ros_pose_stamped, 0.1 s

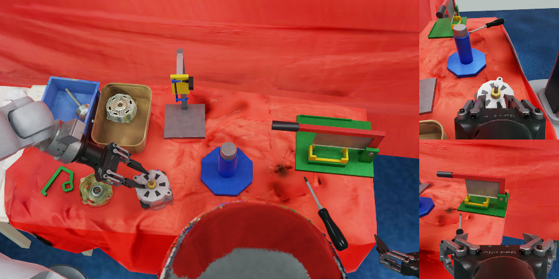R 297 -343 141, 78 23 -58, 26 -97 -3, 102. L 370 226 93, -4 -74 -67, -100 6 0, 35. Camera -33 21 1107, 46 5 -89, 12 -99 0
right_pose: {position: {x: 0.2973, y: -0.3428, z: 0.1405}, orientation: {x: -0.881, y: -0.110, z: -0.454, w: 0.072}}
right_gripper: {position: 0.1018}
left_pose: {position: {x: 0.3696, y: 0.2260, z: 0.0927}, orientation: {x: 0.627, y: -0.665, z: 0.279, w: 0.293}}
left_gripper: {position: 0.0355}

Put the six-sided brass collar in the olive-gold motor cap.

left_pose: {position: {x: 0.3671, y: 0.2123, z: 0.0809}, orientation: {x: 0.627, y: -0.666, z: 0.278, w: 0.295}}
left_gripper: {position: 0.0315}
